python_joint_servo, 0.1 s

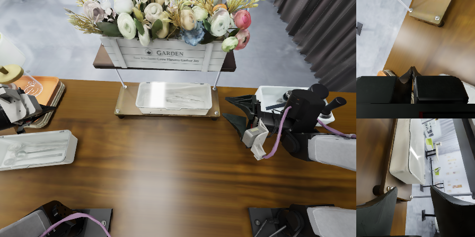R joints 2 87 25 36 -68 -94, 324 -156 118, 30 94 -16, 39 3 92, 61. L joints 35 73 55 -48 55 101, 297 373 168, 66 -54 -53, -75 -40 -53, 0. Camera 63 4 546, 46 0 -89, 0 -100 0
right.servo_j([0.034, 1.523, 0.439, 0.622, -1.192, -1.636])
right.gripper.move(0.061)
left.servo_j([0.613, 1.271, 0.953, -0.845, 0.959, 1.758])
left.gripper.move(0.000)

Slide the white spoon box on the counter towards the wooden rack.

right.servo_j([0.000, 1.491, 0.374, 0.618, -1.168, -1.643])
left.servo_j([0.719, 1.345, 1.020, -0.922, 0.864, 1.780])
